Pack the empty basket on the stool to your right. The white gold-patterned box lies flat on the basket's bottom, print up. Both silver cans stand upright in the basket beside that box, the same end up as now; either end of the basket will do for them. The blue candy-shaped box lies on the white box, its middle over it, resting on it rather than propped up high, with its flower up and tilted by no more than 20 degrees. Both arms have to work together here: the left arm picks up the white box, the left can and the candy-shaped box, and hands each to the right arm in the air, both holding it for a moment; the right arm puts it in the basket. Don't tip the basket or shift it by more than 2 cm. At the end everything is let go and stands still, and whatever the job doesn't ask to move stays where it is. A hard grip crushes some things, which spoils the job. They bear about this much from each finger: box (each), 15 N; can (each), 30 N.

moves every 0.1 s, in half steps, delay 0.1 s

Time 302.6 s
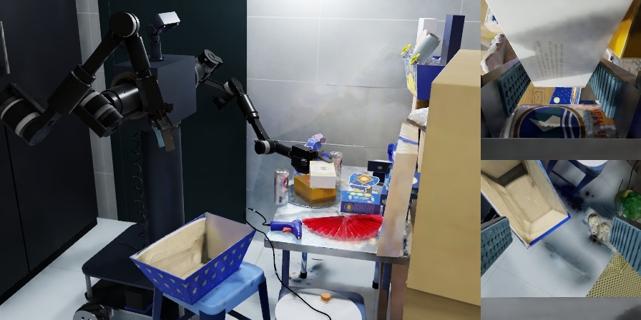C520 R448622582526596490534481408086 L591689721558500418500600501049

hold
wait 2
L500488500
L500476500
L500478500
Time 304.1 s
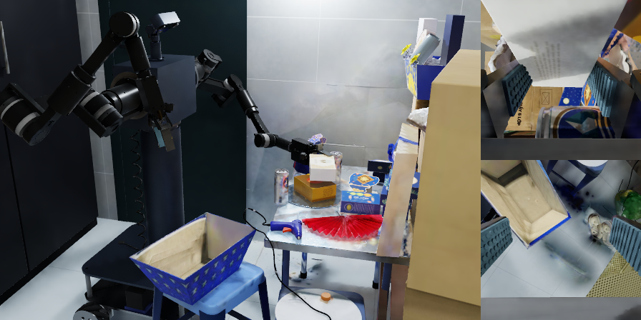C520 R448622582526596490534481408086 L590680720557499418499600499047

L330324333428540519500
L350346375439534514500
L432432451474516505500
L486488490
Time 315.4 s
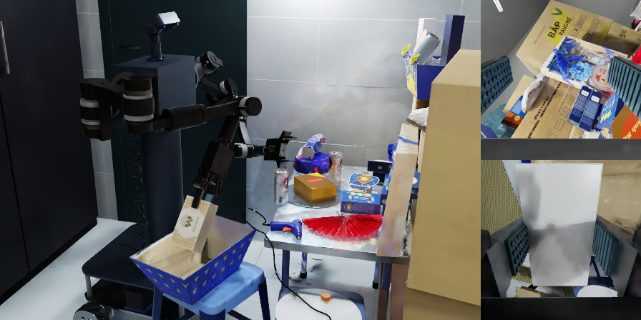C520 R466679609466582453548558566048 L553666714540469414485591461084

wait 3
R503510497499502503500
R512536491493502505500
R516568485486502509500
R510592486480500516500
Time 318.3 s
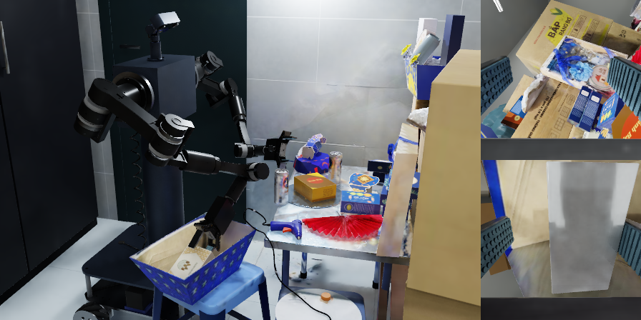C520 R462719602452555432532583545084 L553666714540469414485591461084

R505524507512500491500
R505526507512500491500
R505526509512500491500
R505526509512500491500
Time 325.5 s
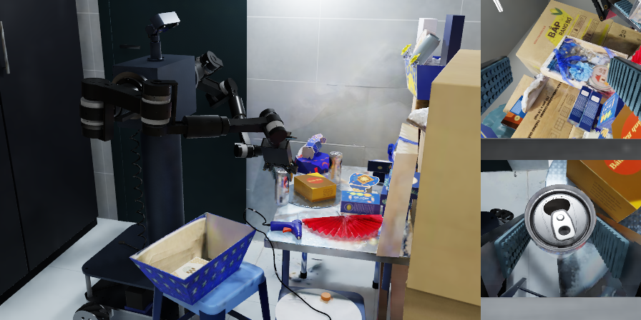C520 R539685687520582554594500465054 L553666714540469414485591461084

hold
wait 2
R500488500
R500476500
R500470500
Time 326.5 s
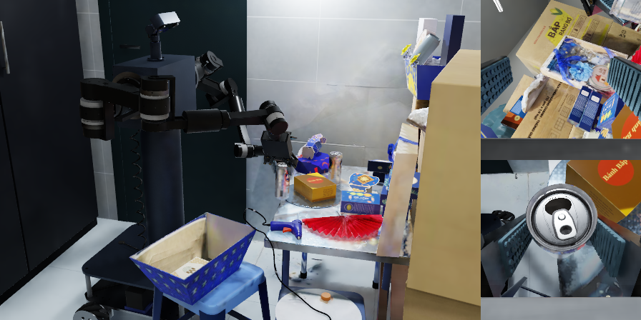C520 R539678687520582554594500465052 L553666714540469414485591461084

R500472500
R500470500
R500472500
R500472500
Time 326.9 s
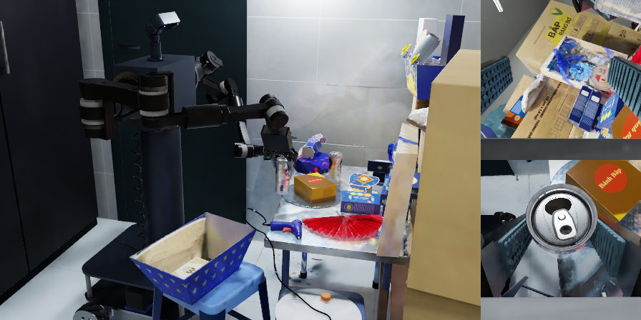C520 R539672687520582554594500465052 L553666714540469414485591461084

R500476500
R501488502
R501496502
hold
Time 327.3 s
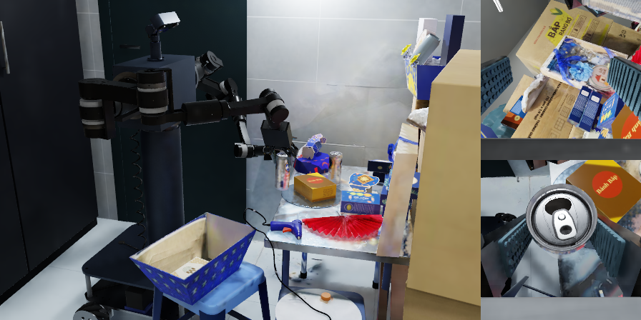C520 R539668687520582554594500465052 L553666714540469414485591461084

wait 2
R494500489498496501500
R473500463496490501500
R447496432494480502500
R420492402492472501500
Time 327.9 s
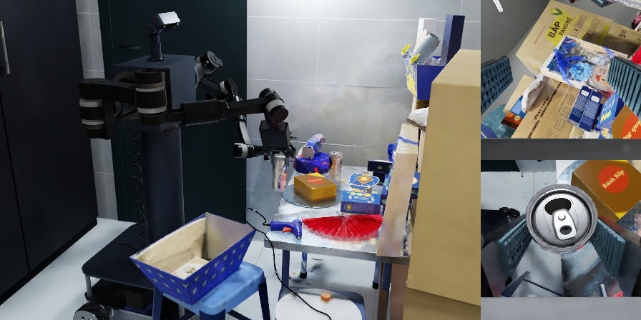C520 R535668682516583554596500471052 L553666714540469414485591461084

R397486385493464503500
R379480377494460502500
R361474379499458503500
R353468387503456501500
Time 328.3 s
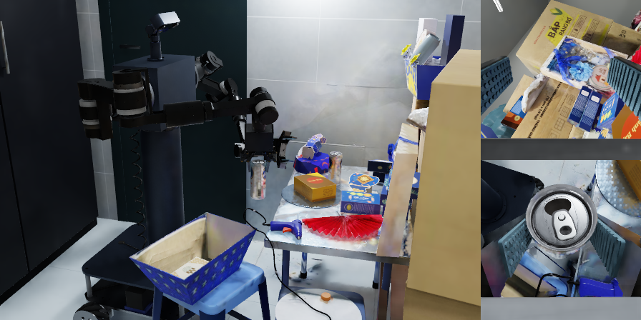C520 R511665658500585552600500500052 L553666714540469414485591461084

R354466397504458500500
R365466414507462502500
R379468434507468502500
R408474454506476500500
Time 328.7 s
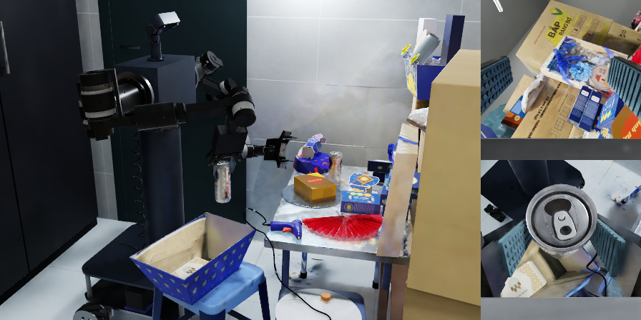C520 R481658639483583552595499532052 L553666714540469414485591461084

R445484474504486500500
R481494490
hold
hold
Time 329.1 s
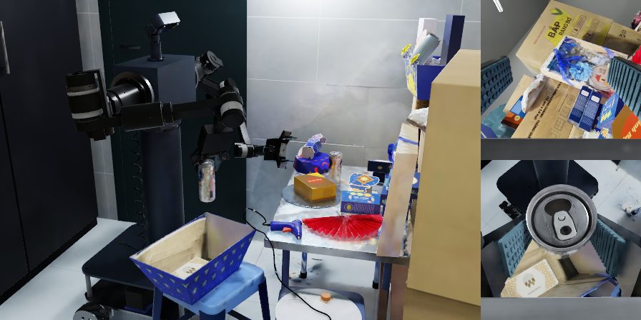C520 R471655634478582553592499540052 L553666714540469414485591461084

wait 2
R506522500
R522582496502502499500
R529650493503504501500
R516698492
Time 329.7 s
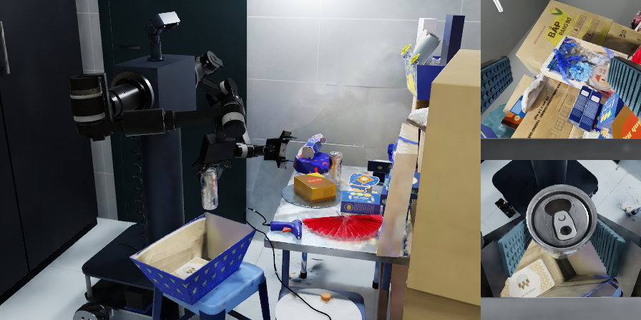C520 R474667634478582554591497540052 L553666714540469414485591461084

R493716492500500504500
R476692492
R473626497500498504500
R485550499
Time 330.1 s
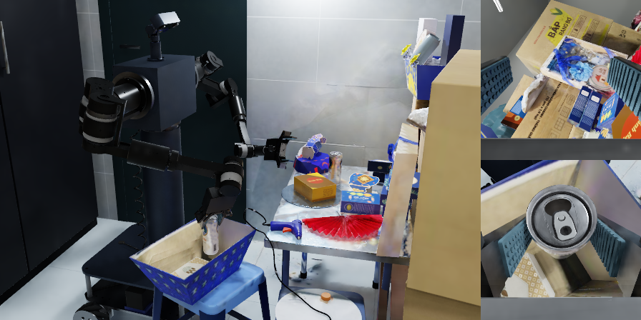C520 R472707632477581554591499540052 L553666714540469414485591461084

R496510501
hold
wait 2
R501510497497502499500
R505518496496502500500
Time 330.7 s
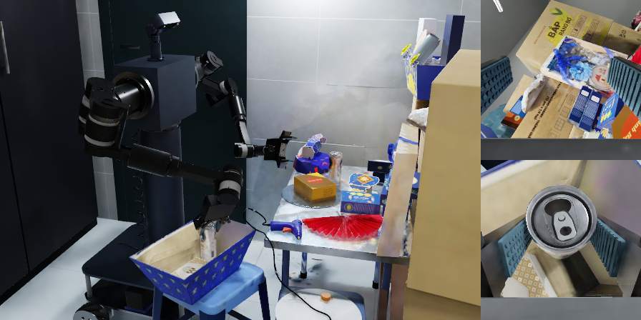C520 R472711632476581553591500541052 L553666714540469414485591461084

R505520496496500500500
R502514499
R500508500
R500506500
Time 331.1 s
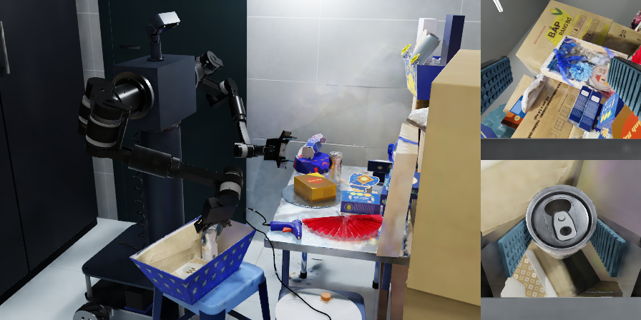C520 R472714631477583551591500541052 L553666714540469414485591461084

R500508500
R500504500500500500520
R500500500500500500520
R500500500500500500516
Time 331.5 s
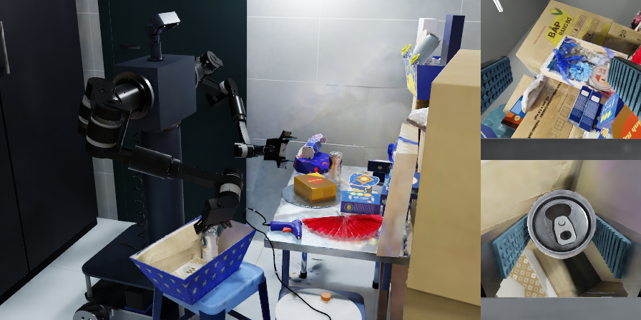C520 R472715631477583551592501540062 L553666714540469414485591461084

R500500500
hold
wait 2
R500488500
R500476500
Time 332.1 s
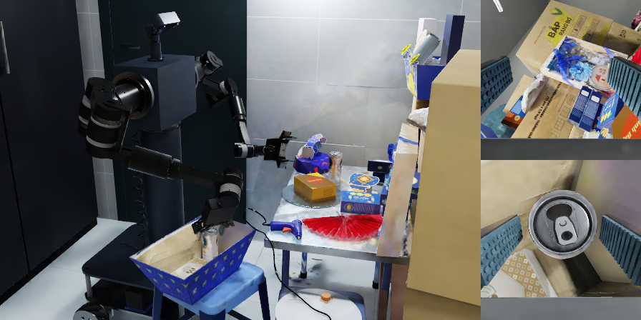C520 R472714631477583551592500540071 L553666714540469414485591461084

R500476500
R500476500
R500474500
R501474502
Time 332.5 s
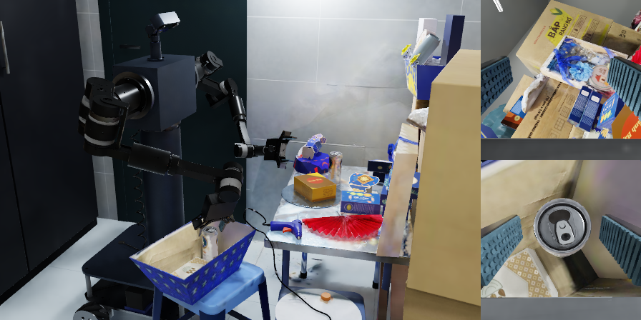C520 R472710631477583551592501540071 L553666714540469414485591461084

R501486502
hold
hold
hold
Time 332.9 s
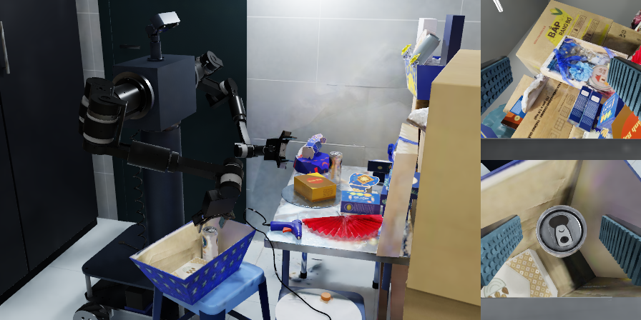C520 R473707631477583551592500540071 L553666714540469414485591461084

L504500500
L520502507500498506500
L540502515499492513500
L559504521496488518500
L570508527497486525500
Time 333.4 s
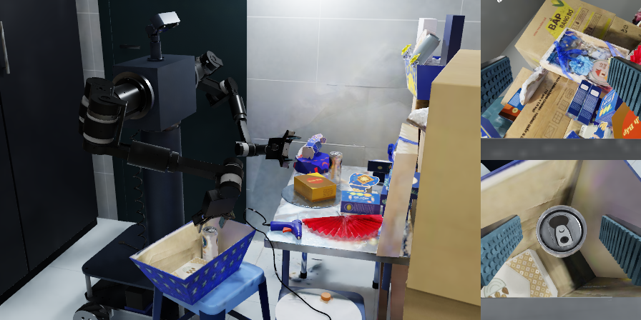C520 R473707631477583551592500540071 L559666716545471415480589459084

L579512534496482529500
L583516539493480533500
L583520544491480538500
L580526547488480543500
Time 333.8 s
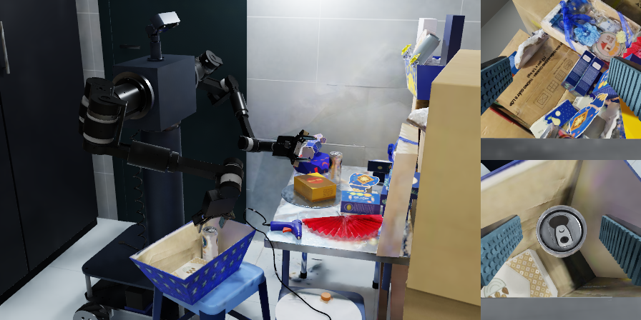C520 R473707631477583551592500540071 L576669724562480424466581452084

L572532550486480544500
L560536546485482544500
L548538542483482547500
L537540537482484548500
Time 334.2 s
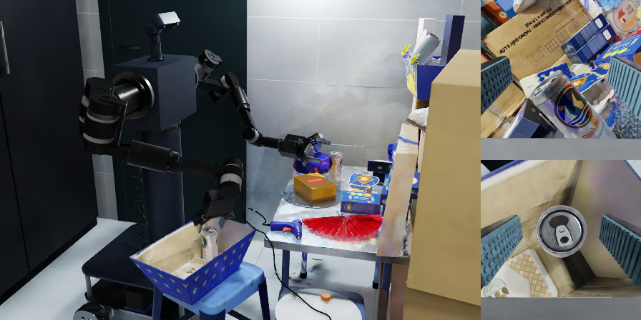C520 R473707631477583551592500540071 L590676733576496435450560438084

L525540531481486546500
L511536524479486542500
L502532516479488540500
L495530510480490537500
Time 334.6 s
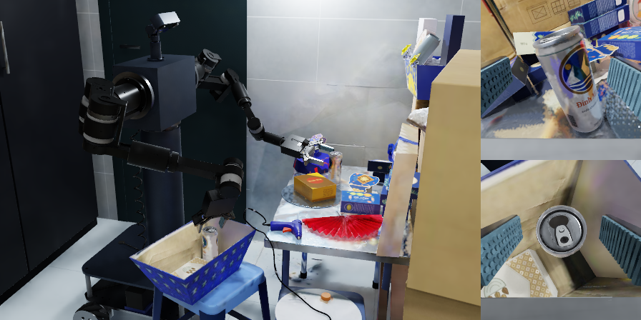C520 R473707631477583551592500540071 L594685739581514443441531425084

L491524505483492534500
L487518500483494530500
L487514499487496522500
L489510498491496516500
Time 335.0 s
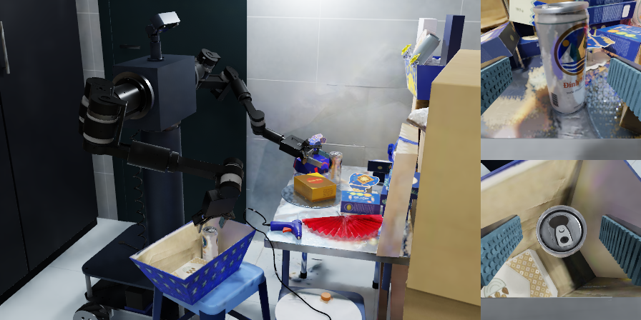C520 R473707631477583551592500540071 L591689740579526444441507420084

L493504498493498509500
hold
hold
hold
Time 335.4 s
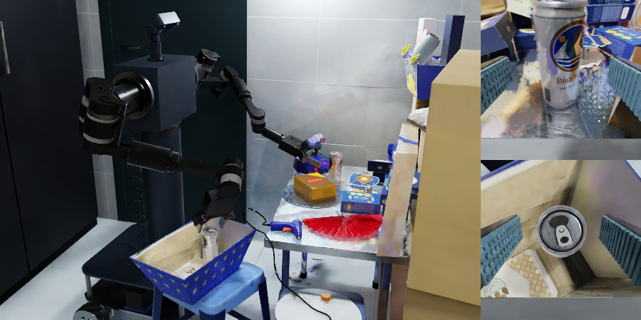C520 R473707631477583551592500540071 L590690739578528444442500419084

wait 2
L511504496500500500489
L522508490503498501489
L514506491503498501491
L511504489
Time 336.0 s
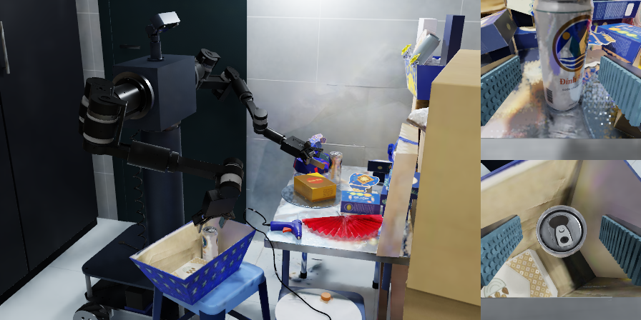C520 R473707631477583551592500540071 L592691738578529445442501418070

L518506487
L522506483
L519506482
L518506485
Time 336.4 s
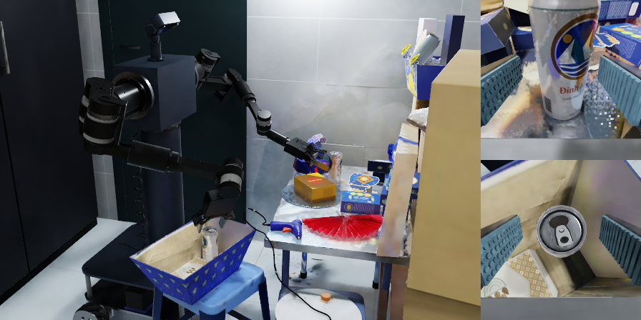C520 R473707631477583551592500540071 L596692736579529445443501418070

L517506487
L515506488
L510504492
L505500496500502500487
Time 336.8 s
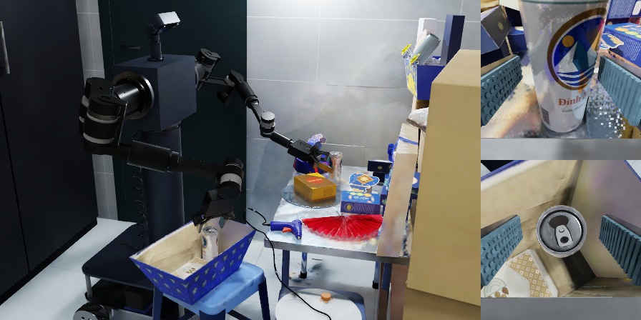C520 R473707631477583551592500540071 L600694734578529445443501418070

L501500497500502500487
L500500500499500498490
hold
hold
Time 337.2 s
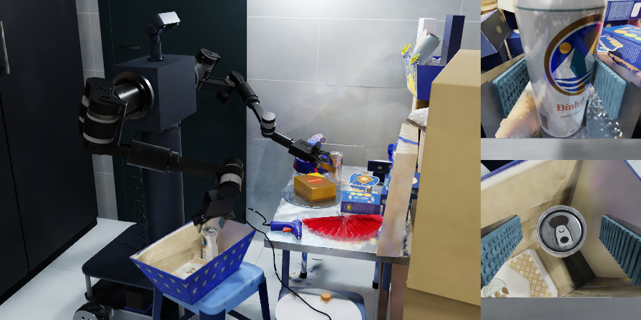C520 R473707631477583551592500540071 L600693733578528445442501419055

hold
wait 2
L500500500500500500495
L500500500500500500495
hold
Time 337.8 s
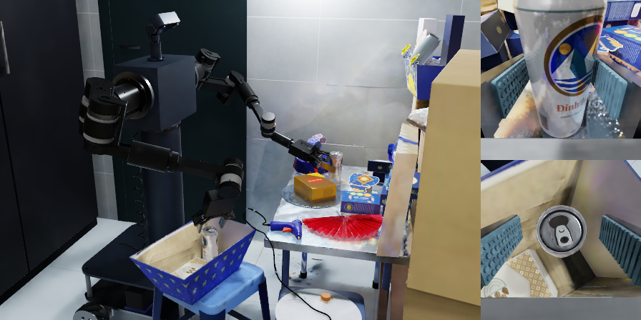C520 R473707631477583551592500540071 L600693733578528445442501419053

hold
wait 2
L500488500
L500476500
L501478502
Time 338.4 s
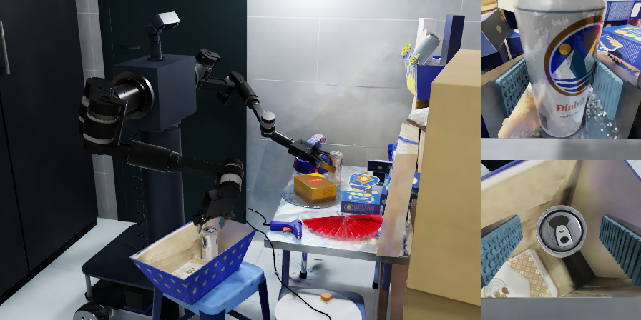C520 R473707631477583551592500540072 L600692733578529445442501418052

L501476502
L500474500
L500476500
L500486500
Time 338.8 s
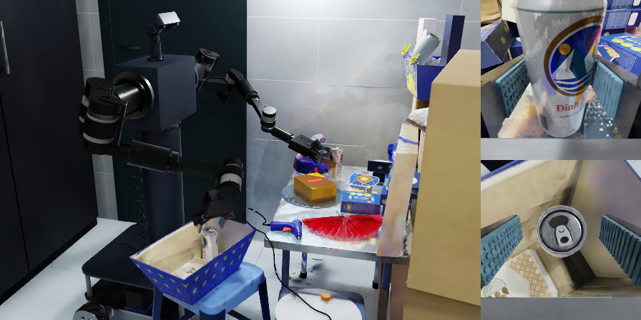C520 R473707631477583551592500540072 L600687733578529445442501418052

hold
hold
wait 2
L500494494498502501500
L495472474495510498500
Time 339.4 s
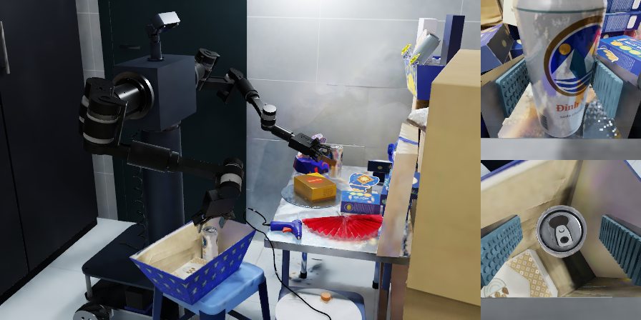C520 R473707631477583551592500540072 L600685733578529444442501419052

L487444449493518494500
L478424429493526494500
L465410419493534492500
L453406420495540491500
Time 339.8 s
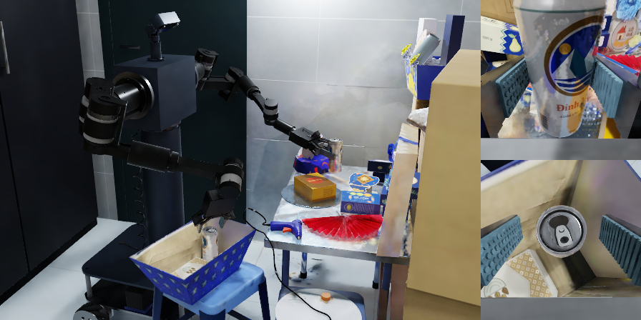C520 R473707631477583551592500540072 L596673721569523431430499429052

L439408423499542492500
L431418436504542492500
L428432450509540495500
L430450468513536495500
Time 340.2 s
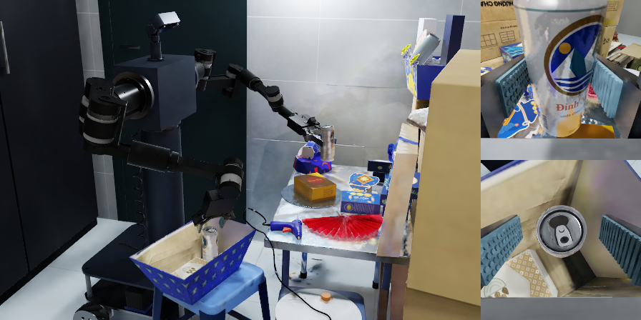C520 R473707631477583551592500540072 L582655706545521413411503454052

L435466482518530496500
L447480496518524496500
L459488505516520496500
L471494507512514498500
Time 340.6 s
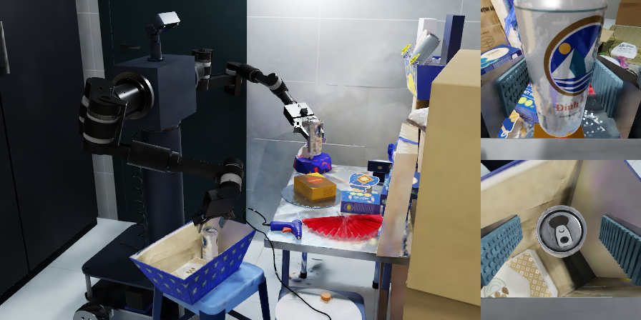C520 R473707631477583551592500540072 L569649703526530408404509475052

L485498506507506497500
L495498504
hold
hold
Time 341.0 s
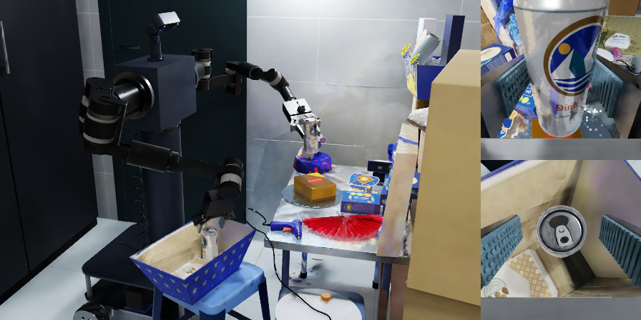C520 R473707631477583551592500540072 L566648704523534409403512480052

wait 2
L499504498503502501500
L497516493506506500500
L493532488510512498500
L487546483515520499500
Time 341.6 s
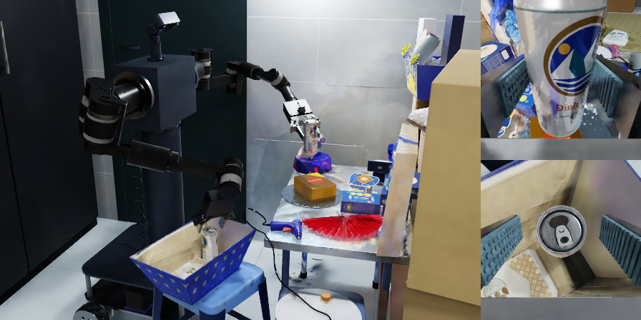C520 R473707631477583551592500540072 L566650703520537409402512483052

L481556477519526499500
L474562476522530500500
L462564474523534500500
L452564475522540500500
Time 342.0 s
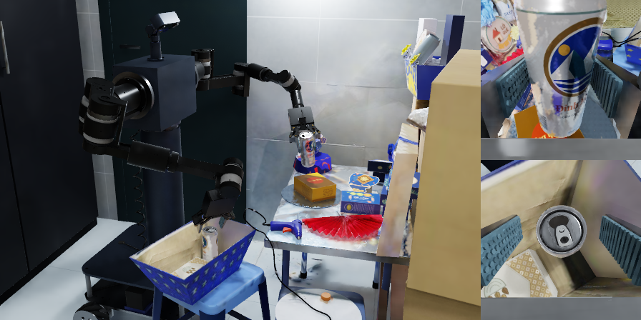C520 R473707631477583551592500540072 L562663699502551414401514505052

L440558478520544501500
L428550480520548501500
L426540485516550503500
L417528489512550504500
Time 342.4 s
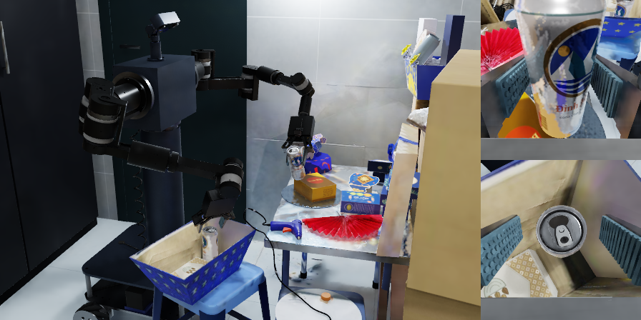C520 R473707631477583551592500540072 L549675696475563426409511540052

L410516493511550507500
L410506500509550507500
L412498503505548507500
L416490508501544508500
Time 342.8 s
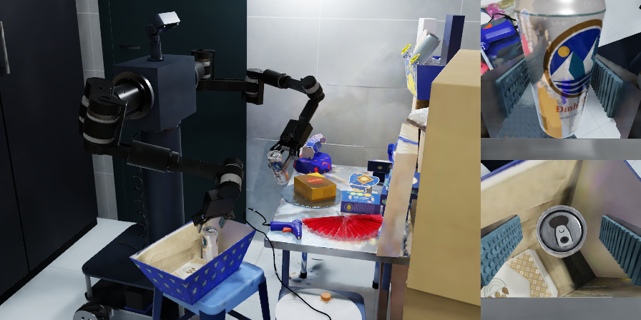C520 R473707631477583551592500540072 L531678696448566446430503571052

L423484512501540508500
L433482510499534509500
L446482510499528509500
L462486508500520506500
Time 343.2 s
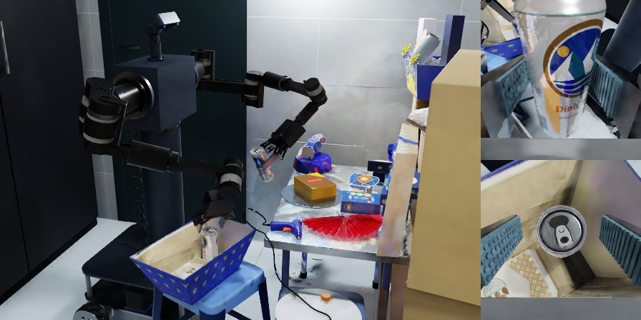C520 R473707631477583551592500540072 L517675698431562463452500588052

L476492505499512503500
L492496501
hold
hold
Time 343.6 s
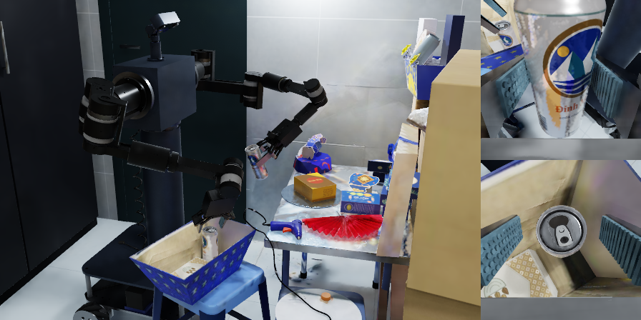C520 R473707631477583551592500540072 L512673699427561468459499591052

hold
hold
R513492506500496494500
R545468528499482481500
R581436557495464463500
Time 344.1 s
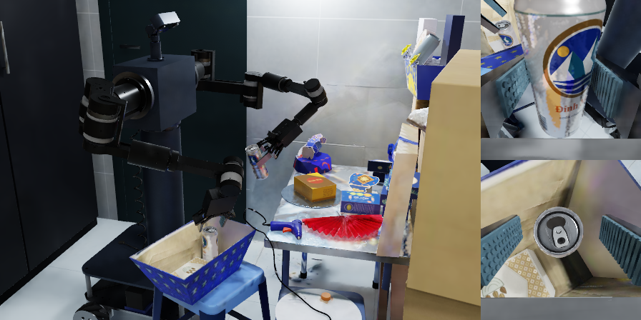C520 R475706632479584550590497543072 L513673699427560468459499591052

R606404584491448448500
R615376606487434437500
R610356627482424430500
R589352640476422430500
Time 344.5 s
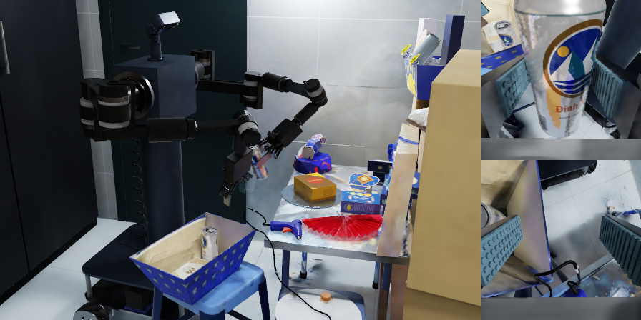C520 R497683651496592539557471576072 L513673699427560468459500591052

R564354647469420430500
R535370643466420434500
R513394625467430442500
R499420605468442454500
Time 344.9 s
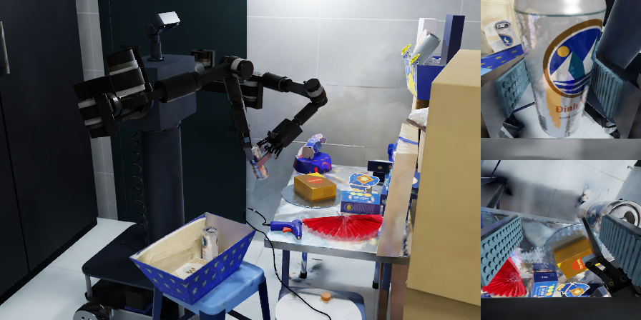C520 R509655681525594524490478597072 L513673699427560468459500591052

R493446577474454465500
R492472546483474478500
R496490517493492492500
R500498504
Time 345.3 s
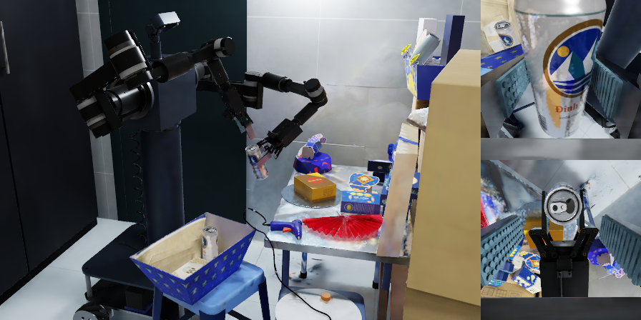C520 R508645695539590518460499592072 L513673699427560468459500591052

hold
hold
hold
R510524503
R529578508501500502500
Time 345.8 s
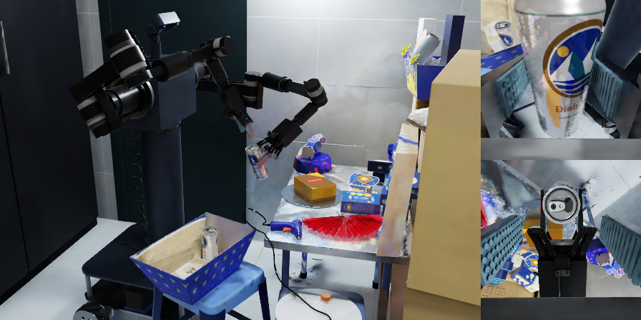C520 R508645696540590518460500592072 L513673699427560468459500591052

R534620517501498504500
R520600518
R506548511
R501510502
